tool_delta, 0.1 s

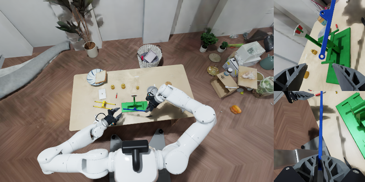R 79 1104 360, -54 79 -30, 27 49 83, 6. L -140 1137 371, 63 34 69, 28 73 -62, 43. Camera 1289, 0 90 44, 100 0 0

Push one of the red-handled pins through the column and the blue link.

R485510485498501498494 L493498505502496494500
